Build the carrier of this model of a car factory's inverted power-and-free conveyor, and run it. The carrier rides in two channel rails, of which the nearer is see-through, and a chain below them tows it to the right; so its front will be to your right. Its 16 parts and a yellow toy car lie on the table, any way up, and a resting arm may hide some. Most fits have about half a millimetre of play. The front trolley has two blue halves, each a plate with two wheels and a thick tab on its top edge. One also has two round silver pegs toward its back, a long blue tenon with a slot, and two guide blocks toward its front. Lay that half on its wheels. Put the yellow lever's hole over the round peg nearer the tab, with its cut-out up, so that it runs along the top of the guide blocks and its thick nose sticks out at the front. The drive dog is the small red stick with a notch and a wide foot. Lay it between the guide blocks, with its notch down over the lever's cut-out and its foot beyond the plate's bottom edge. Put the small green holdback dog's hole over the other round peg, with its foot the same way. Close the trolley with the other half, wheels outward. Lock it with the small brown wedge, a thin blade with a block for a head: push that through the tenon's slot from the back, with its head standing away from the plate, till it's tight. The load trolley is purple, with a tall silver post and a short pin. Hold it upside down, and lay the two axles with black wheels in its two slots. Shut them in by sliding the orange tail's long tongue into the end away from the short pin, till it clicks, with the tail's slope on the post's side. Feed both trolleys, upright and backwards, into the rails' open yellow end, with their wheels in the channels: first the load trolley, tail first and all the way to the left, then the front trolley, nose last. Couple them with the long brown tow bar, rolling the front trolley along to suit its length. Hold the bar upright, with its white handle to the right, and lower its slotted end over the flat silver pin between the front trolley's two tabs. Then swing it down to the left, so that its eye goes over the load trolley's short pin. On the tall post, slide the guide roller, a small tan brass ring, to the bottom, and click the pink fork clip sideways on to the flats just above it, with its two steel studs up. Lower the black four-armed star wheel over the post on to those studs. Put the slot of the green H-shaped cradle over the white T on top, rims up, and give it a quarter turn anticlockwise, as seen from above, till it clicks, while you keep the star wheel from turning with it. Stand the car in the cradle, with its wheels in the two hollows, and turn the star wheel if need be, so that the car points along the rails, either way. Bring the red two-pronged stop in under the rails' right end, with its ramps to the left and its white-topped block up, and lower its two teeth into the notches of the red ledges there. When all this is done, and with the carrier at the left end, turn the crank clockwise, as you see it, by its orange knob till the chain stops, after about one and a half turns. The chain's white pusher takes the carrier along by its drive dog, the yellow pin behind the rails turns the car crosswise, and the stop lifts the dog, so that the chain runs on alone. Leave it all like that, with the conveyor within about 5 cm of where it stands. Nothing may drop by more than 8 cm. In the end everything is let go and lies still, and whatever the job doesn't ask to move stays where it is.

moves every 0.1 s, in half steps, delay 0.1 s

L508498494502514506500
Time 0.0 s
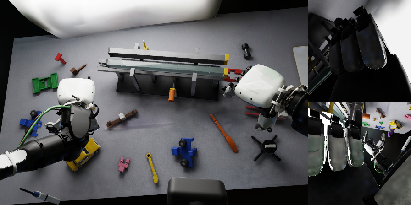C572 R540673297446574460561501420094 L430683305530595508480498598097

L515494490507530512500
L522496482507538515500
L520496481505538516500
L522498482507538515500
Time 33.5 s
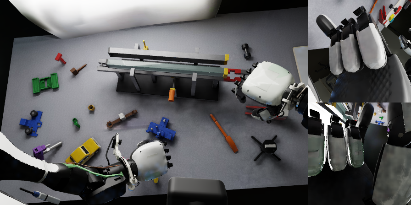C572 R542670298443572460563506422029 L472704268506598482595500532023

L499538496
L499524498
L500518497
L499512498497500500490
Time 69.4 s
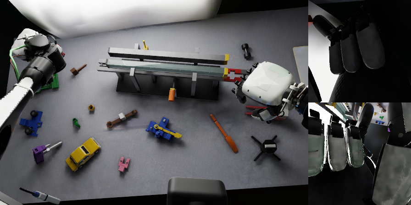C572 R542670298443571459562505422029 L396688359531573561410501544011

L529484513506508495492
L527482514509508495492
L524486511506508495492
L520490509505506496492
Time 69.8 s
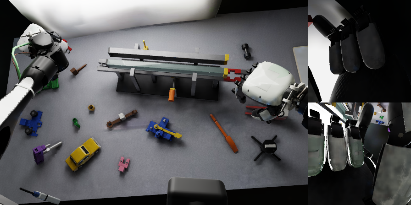C572 R542670298443571459562506422029 L402685361537569563413502548011

L515490509505504496492
L511492507
L511492507503504497492
L509492505
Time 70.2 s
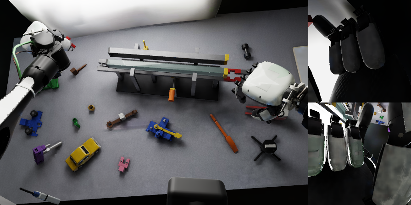C572 R542670298443571459562506422029 L404684362539567563414503550011

L512492506503504497492
L509492505
L503494503
L500496503
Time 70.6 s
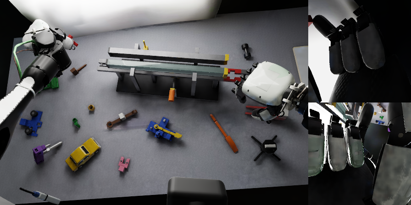C572 R542670298443571459562506422029 L406684363541566563415503552011

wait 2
L525486508506508495492
L551474518512514490492
L567468523514518486492
L548480515508512491492
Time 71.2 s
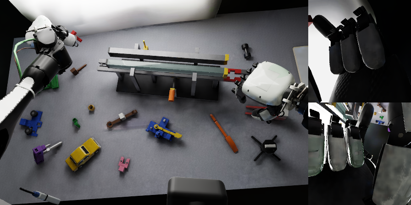C572 R542670298443571459562506422029 L413680366549560564419504558011

L547478511508512491492
L556472511511512488492
L565466514513516484492
L549480509508512488492
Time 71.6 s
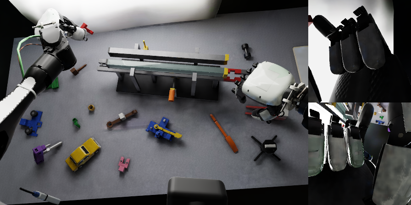C572 R542670298443571459562506422029 L424675368558551563424506565011

L546478506508512488492
L553470505510512487492
L568464507511516486492
L549476504507512489492
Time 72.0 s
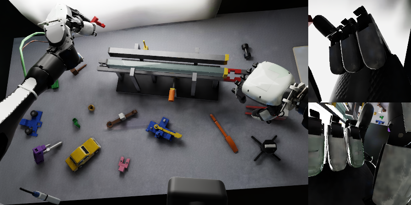C572 R542670298443571459562506422029 L434669370568542561431508572011

L550476501508512488492
L555470501509512485492
L566464498510516484492
L550474498508512488492
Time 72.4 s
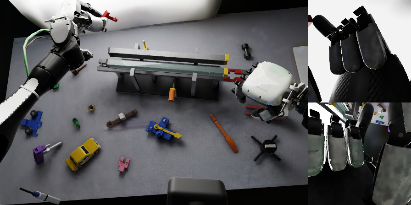C572 R542670298443571459562506422029 L445664370576531557438510578011

L546474493507512489492
L552466494507512487492
L562458494509516482492
L546472493506512488492
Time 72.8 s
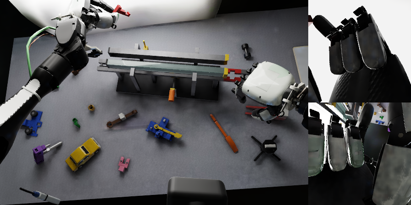C572 R542670298443571459562506422029 L455658369583521551446511583011

L547478488504512486492
L557476485503514482492
L569472480503518482492
L550480485503512487492
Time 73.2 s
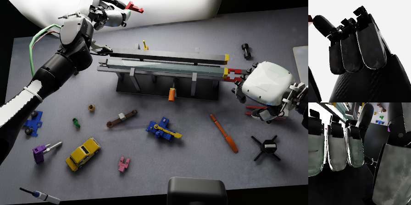C572 R542670298443571459562506422029 L466653366590510543456515588011

L549480481501512486492
L558476476500516482493
L567470471502518477493
L564470468501518479493
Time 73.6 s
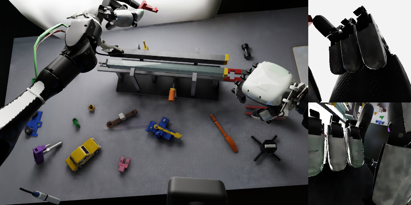C572 R542670298443571459562506422029 L475648363593499536464519592011

L566472464499520480493
L563472464498520478493
L561474461496520480493
L561474458495520478493
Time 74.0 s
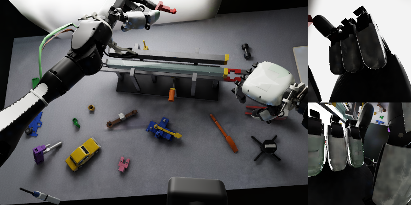C572 R542670298443571459562506422029 L486643356596487525479523595011

L557474459495518478493
L556480455495518481493
L556482449491520479493
L547488454492518484493
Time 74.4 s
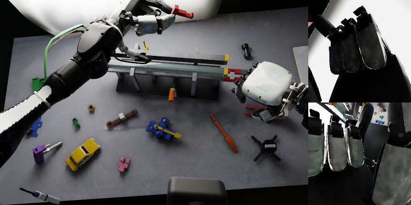C572 R542670298443571459562506422029 L496638348595473515494530595011

L546486452490520482493
L547486446486520480493
L540488454489518483493
L541488449486518483493
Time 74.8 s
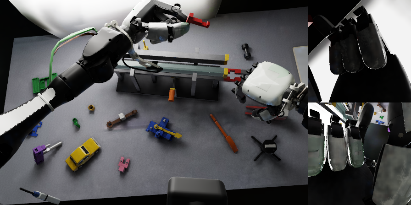C572 R542670298443571459562506422029 L504635339592461506510537592011

L541488443485520481493
L533492455487516484493
L532492451485518484493
L534490444479520481493
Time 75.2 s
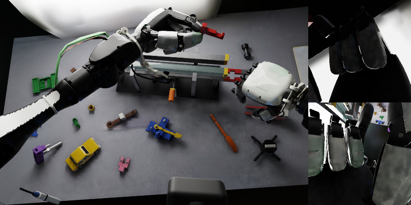C572 R542670298443571459562506422029 L510632331587451501524543587011

L524492457484514487493
L526492453484516487493
L527488444478520482493
L528488436472524481493
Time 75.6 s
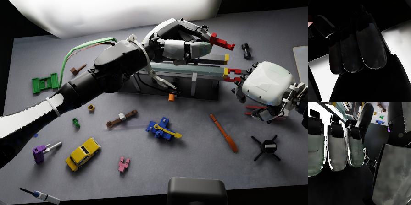C572 R542670298443571459562506422029 L515630322581441499538551577011

L530488432472524481493
L525494433475524485493
L520492440470522486493
L514496460480514491493
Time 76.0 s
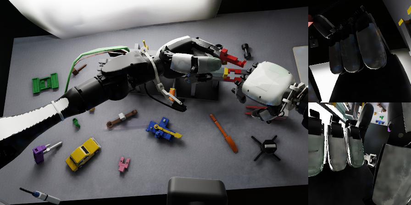C572 R542670298443571459562506422029 L519627310572431501556559559011

L511500466487514493493
L509500470481512492493
L509498470481512492493
L505500475486508496493
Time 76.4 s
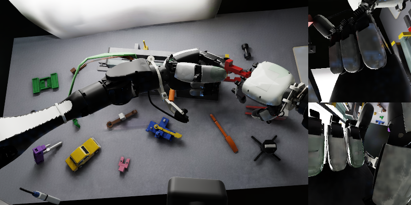C572 R542670298443571459562506422029 L521626304569428503563562548011

L505500478486508496493
L503502482487508497493
L503502482489506496493
L505502483490506498493
